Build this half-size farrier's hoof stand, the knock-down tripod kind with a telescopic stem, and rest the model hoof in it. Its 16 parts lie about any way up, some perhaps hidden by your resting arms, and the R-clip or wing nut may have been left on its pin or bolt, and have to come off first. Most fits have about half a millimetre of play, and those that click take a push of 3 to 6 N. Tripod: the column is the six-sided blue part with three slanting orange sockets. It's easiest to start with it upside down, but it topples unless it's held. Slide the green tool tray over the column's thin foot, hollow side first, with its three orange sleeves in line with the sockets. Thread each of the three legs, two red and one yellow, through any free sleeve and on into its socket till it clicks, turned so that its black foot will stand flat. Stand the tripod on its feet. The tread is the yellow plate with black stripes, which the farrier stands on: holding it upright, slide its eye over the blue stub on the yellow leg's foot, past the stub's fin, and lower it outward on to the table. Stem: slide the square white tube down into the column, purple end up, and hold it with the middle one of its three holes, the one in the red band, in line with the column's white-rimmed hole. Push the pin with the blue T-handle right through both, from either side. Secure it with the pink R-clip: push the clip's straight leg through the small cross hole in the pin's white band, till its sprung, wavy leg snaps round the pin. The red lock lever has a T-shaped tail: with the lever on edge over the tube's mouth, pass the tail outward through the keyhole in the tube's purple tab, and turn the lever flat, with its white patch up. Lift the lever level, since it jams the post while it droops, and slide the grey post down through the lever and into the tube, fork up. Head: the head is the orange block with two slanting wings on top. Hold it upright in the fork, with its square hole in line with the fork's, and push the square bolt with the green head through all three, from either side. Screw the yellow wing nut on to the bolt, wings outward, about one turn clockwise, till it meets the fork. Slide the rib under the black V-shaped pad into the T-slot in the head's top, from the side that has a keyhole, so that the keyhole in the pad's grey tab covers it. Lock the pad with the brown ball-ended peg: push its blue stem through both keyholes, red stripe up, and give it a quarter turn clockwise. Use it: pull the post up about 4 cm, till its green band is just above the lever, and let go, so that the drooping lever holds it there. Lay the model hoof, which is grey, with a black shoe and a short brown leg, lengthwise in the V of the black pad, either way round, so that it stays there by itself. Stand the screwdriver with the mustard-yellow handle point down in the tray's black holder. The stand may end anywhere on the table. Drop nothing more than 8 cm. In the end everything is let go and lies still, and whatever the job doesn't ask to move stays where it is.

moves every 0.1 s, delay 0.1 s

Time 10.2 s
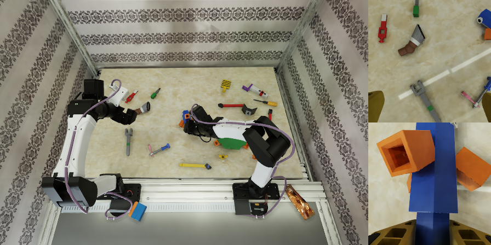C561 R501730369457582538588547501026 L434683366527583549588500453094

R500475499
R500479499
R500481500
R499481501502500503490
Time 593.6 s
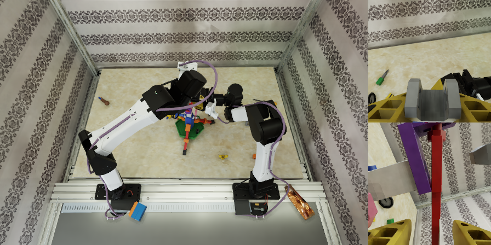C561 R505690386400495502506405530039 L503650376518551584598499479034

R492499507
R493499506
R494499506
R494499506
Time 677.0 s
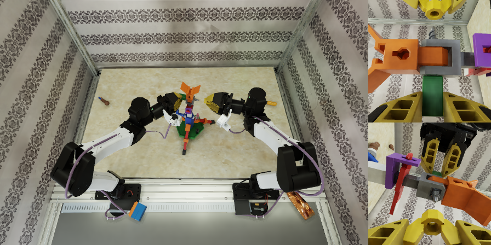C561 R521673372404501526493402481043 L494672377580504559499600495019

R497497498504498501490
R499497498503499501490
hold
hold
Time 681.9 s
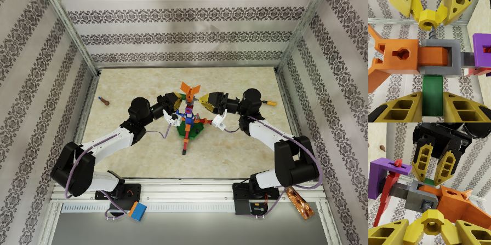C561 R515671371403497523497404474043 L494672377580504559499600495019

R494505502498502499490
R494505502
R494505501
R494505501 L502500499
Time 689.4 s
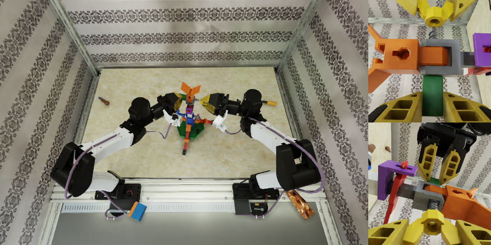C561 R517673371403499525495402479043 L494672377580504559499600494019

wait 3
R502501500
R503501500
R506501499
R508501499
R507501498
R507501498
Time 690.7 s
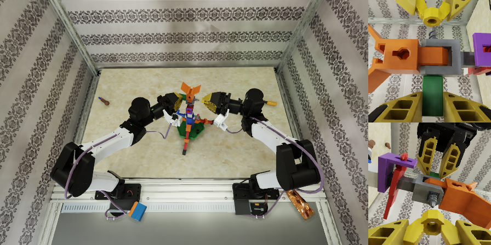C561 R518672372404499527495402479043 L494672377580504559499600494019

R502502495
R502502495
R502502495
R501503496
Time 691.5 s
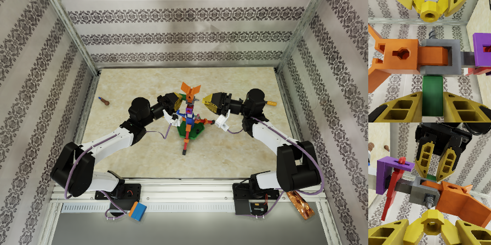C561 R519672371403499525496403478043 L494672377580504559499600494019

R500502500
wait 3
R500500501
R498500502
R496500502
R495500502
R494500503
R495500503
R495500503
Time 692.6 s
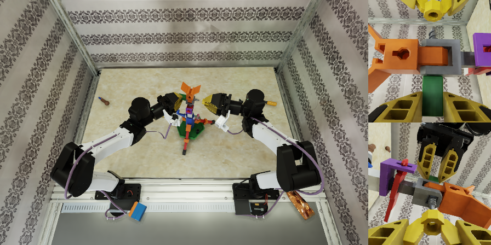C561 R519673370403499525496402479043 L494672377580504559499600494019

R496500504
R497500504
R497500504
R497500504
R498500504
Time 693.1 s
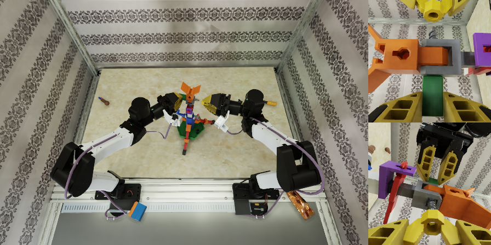C561 R518673370403499524496402479043 L494672377580504559499600494019

R499499504
R500497503
R500496502
R500496501
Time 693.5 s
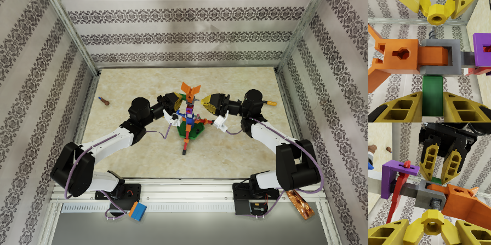C561 R518674371403500525495402480043 L494672377580504559499600494019

R500496501
R500497501
hold
hold
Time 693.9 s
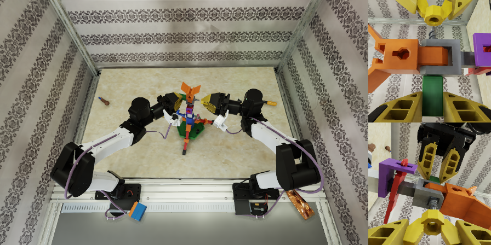C561 R518673371403499525495402479043 L494672377580504559499600494019

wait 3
R499500500
R498500500
R497500500
R496499500
R496499501
R496499501
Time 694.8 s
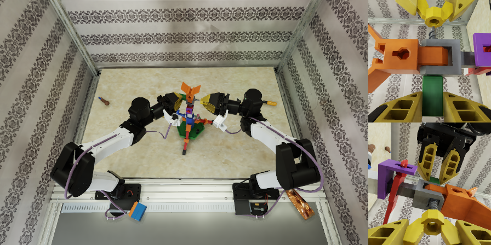C561 R517673371403499525495402479043 L494672377580504559499600494019

R496499502
R495499502
R495499502
R495500501
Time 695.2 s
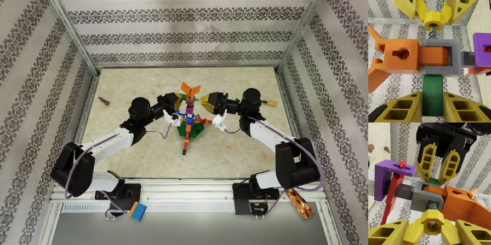C561 R516673371403499524496402479043 L494672377580504559499600494019

R496500501
R496500502
R497500502501500500490
R497500501
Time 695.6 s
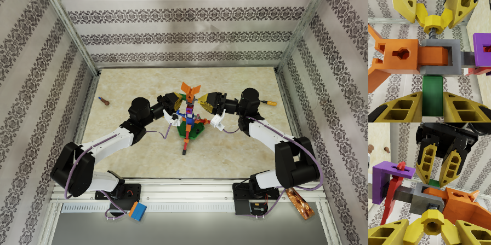C561 R514673372403499524495402479043 L494672377580504559499600494019

hold
hold
hold
hold
hold
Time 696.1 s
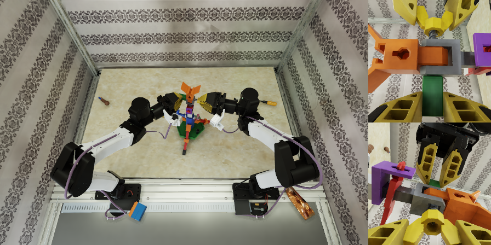C561 R514673372403499524496402479043 L494672377580504559499600494019

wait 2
R499500500
R498500500500501500490
R497500500496501502490
R497500500493502503490
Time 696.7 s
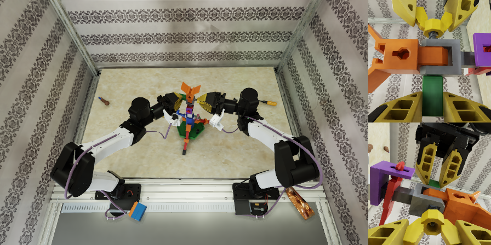C561 R513673372403499525496402479043 L494672377580504559499600494019

R498500500480501506490
R499501499469501508490
R499501499456500511490
R499501498446500514490
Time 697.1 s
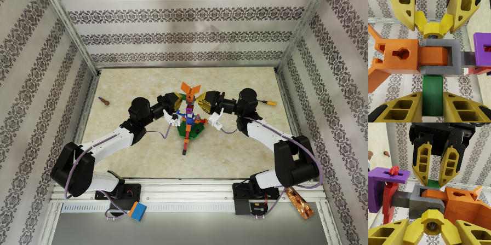C561 R513672372404499526500400496043 L494672377580504560499600494019

R499501498439499516490
R499501498435499516490
R499501498434499517490
R499501498433499517490
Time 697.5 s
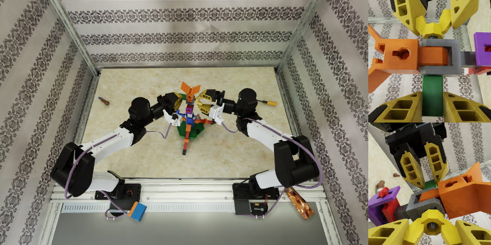C561 R512672372404499527514413546043 L494672377580504560499600495019

R499501498432499516490
R499501498431499516490
R498501497431499516490
R498500497431499517490
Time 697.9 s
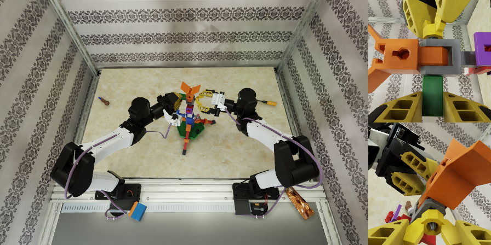C561 R512672372404500527525458587043 L494672378580504560499600495019

R499501497431499517490
R499500497431498517490
R498500497431498516490
R498500497431498516490
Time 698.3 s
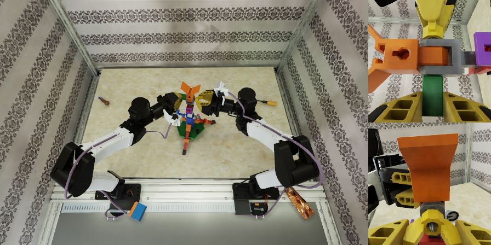C561 R511671372404500527526521594043 L494672378580504560499600495019

R499500497432498516490
R499500497433498517490
R499500497433498517490
R499500497433498517490
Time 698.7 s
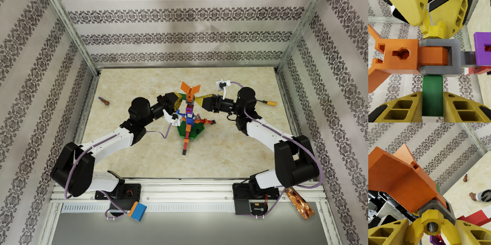C561 R511671372404501526518576563043 L494672378580504560499600495019

R499499498433497517490
R499499498433497517490
R499499498439498515490
R499499498445498514490
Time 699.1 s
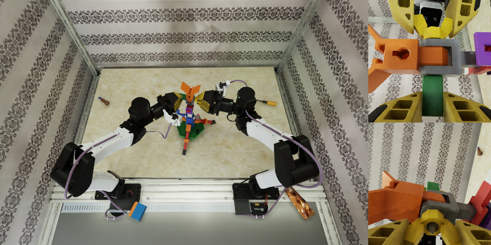C561 R511670373403501526503600505043 L494672378580504560499600495019

R500499498459498511490
R500500499470498508490
R500500499482498505490
R500500498489498503490
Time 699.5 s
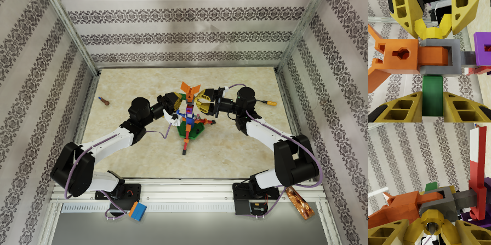C561 R511670373403501525492594467043 L494672378580504560499600495019

R500500498494499502490
R500500498497499501490
hold
R500500498
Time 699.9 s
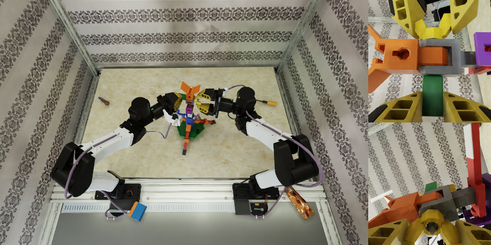C561 R511671373403501525490592461043 L494672378580504560499600495019

hold
hold
hold
hold
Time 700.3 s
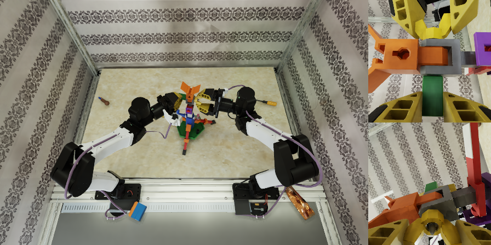C561 R511670373403501525490591460043 L494672378580504560499600495019

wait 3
R500500499500499500539
R500500499500499500539
R500500499500499500533
hold
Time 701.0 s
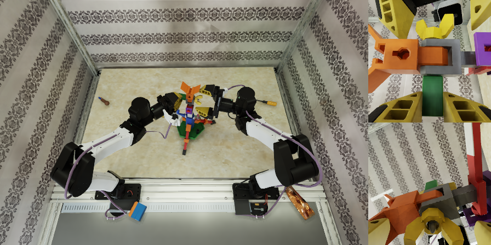C561 R511670373403500524490591461080 L494672378580504560499600495019

hold
R501501501
hold
R501501501504501498500
R501501501509501497500
R500502502524501494500
R500502502537501491500
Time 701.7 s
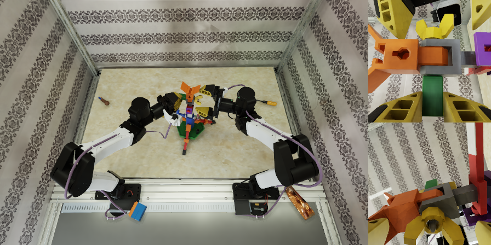C561 R511670372403500523492593465081 L494672377580504560499600495019

R500502502551502487500
R501501502562502485500
R501500502568502483500
R501500503572502483500
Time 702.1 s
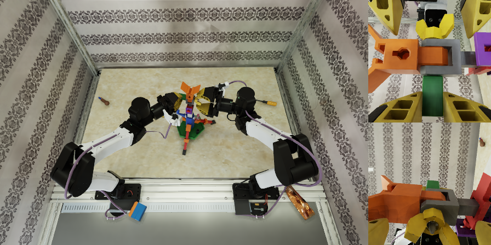C561 R511670372403500523502600508081 L494672377580504560499600495019

R501500503573502482500
R501500503574502482500
R501500503575502482500
R501500503575502482500
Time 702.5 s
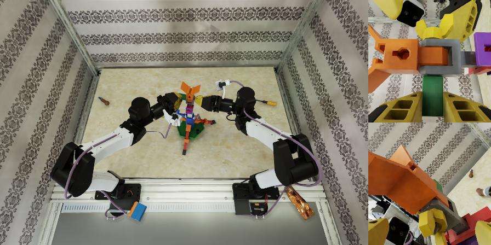C561 R510671372403500524517571569081 L494672377580504560499600495019

R501500504575502482500
R501500504575502482500
R501500503575502482500
R501499503575502482500
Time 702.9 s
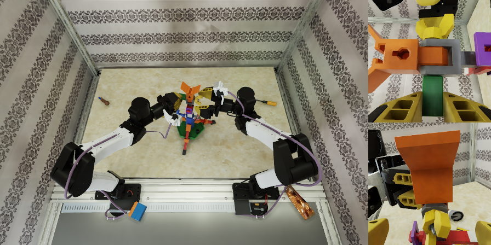C561 R510672371403500524524507597081 L494672377580504560499600495019

R501498503575502482500
R500498503575502482500
R500498503567502484500
R500498503559502486500
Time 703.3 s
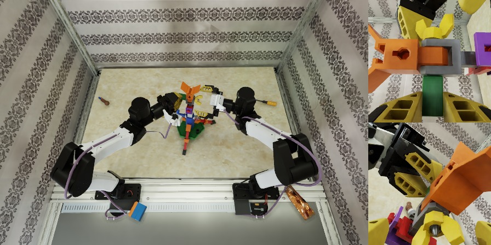C561 R510672371403500524519440578081 L494672377580504560499600495019

R501498503543502490500
R501498503530502493500
R501499503518501495500
R501499503511501497500
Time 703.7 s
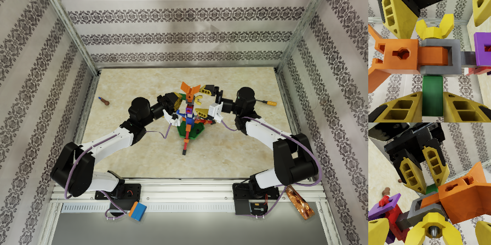C561 R510672372403499524512413547081 L494672377580504560499600495019

R500499503506501498500
R500500502503501499500
R500500502
R501500503
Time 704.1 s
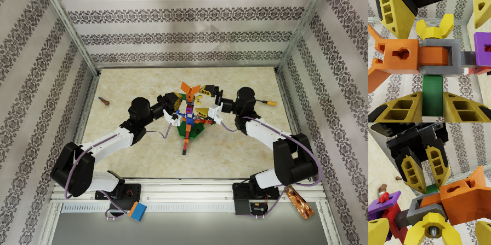C561 R510672372403499524511410541081 L494672377580504560499600495019

R500499502
R500500502
hold
hold
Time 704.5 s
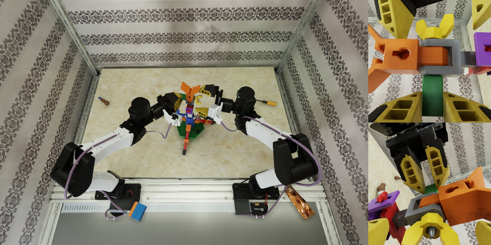C561 R510672372403499524510409540081 L494672377580504560499600495019

hold
R500501500499500499495
R500501500499500499495
R500501500499500500495
R500502500499500500495
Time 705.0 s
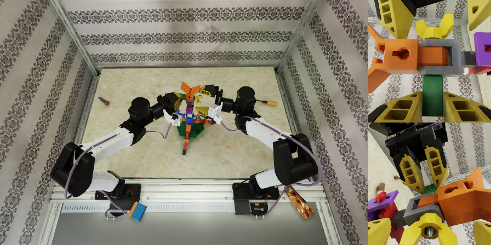C561 R510672372403499524510409539077 L494672377580504560499600495019

R500502500498500500495
R500502500498500500495
R500502500499500500495
R500502500499500500495
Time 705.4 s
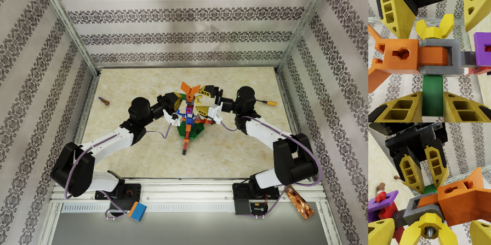C561 R510672372403499524510409539070 L494672377580504560499600495019

R500502500499500500495
R500502500499500500495
R500502500499500500495
R500501500499500500495
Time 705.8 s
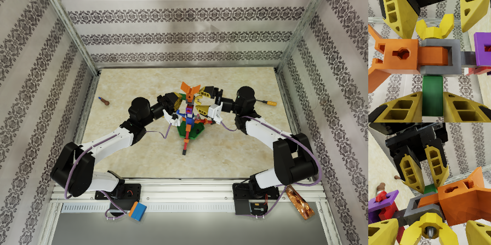C561 R510672372403499524510409539063 L494672377580504560499600495019

R500501499499500500495
R500501499499500500495
R501501500499500500495
R501501500499500500495
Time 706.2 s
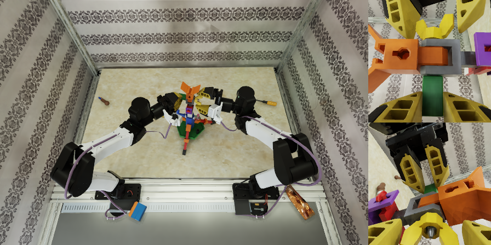C561 R510672372403499524510409539056 L494672377580504560499600495019

R500501499499500500495
R500501499499500500495
R500501499499500500495
R501501500500500500495
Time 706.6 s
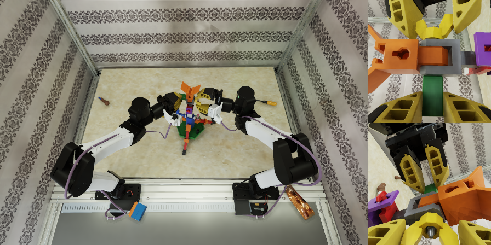C561 R510672372403499524510409540049 L494672377580504560499600495019

R500501499500500500495
R500501499500500500495
R500500499500500500495
R500500500501500500495
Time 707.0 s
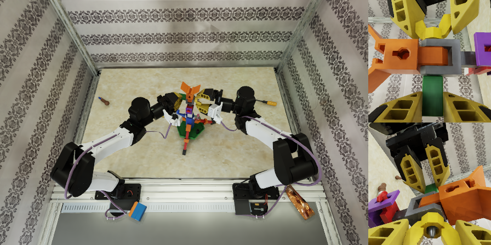C561 R510672372403500524510409541044 L494672377580504560499600495019

R500500499501500500495
R500500499500500500509
hold
hold
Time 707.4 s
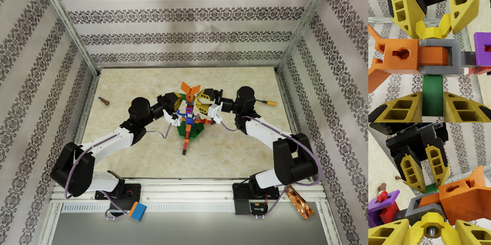C561 R510672372403500524510409541044 L494672377580504560499600495019

hold
R500500500496501501500
R500500500491501501500
R500500500479502504500
R500499500467502506500
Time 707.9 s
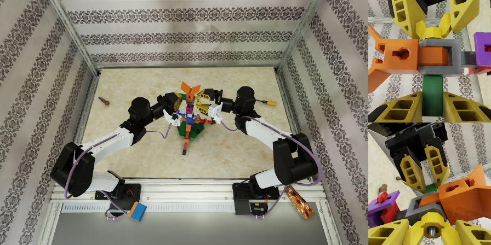C561 R510672372403500524511411544044 L494672377580504560499600495019

R500499501454503508500
R499499501444504509500
R499498501438503511500
R499498502435503512500
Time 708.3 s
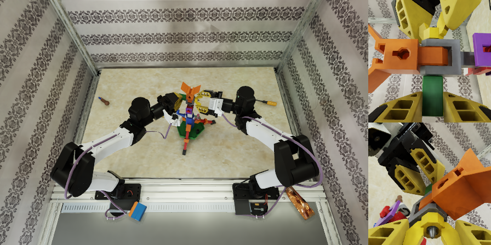C561 R510672372403502525518436575044 L494672377580504559499600494019

R499498502434501513500
R499498502433501513500
R499497502435500513500
R498497501438499513500
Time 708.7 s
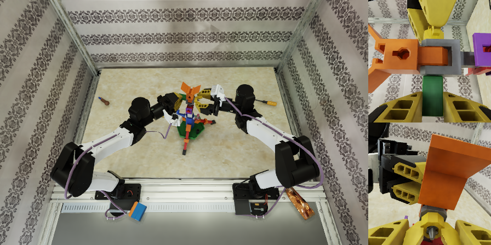C561 R510671372403505525525493597044 L494672377580504560499600494019

R498497501449499511500
R498498501460498509500
R498498501466498508500
R498498501468497508500
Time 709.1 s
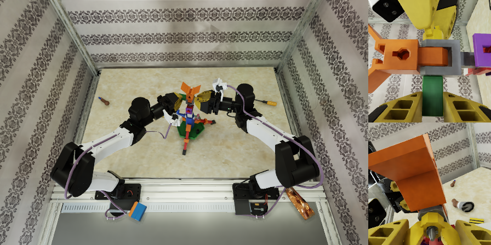C561 R510671372403505524524541588044 L494672377580504559499600494019

R498498501468497508500
R498498502467497509500
R499498502469497508500
R499497502470498508500
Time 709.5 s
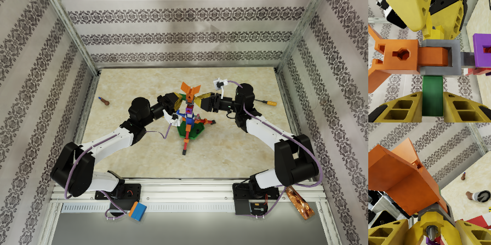C561 R510671372403505522520566573044 L494672377580504559499600494019

R499497502476498506500
R500496503483499505500
R500496504491499503500
R500496504496500502500
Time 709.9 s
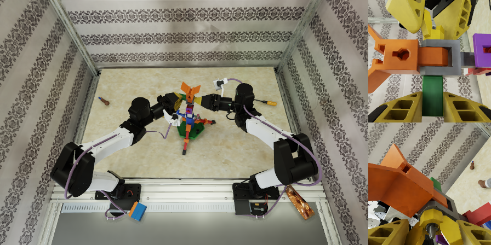C561 R510671372402505520515582555044 L494672377580504560499600494019

R500496505
R500496505
R500496505
R500495505
